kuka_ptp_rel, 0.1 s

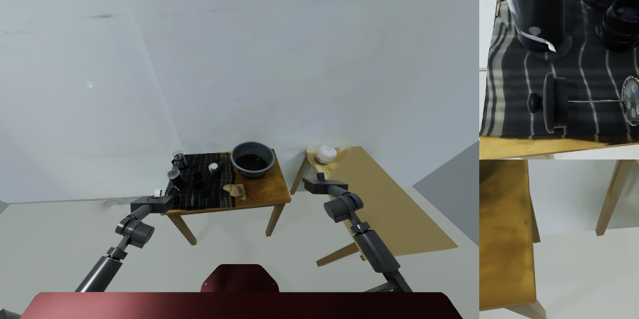R joints 115 -88 72 77 -8 -54 -157, 525 -374 249, 75 -1 -66, -2 -100 -1, 74. L joints -78 -88 105 -101 20 43 -23, 473 383 193, 76 2 -65, 0 -100 -2, 74. Torso joints 333. Base. Camera 61 1 897, 69 0 -73, 0 -100 0

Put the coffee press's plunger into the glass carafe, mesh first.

SET_base({forward 4.7, left -1.6, turn_left -0.47})
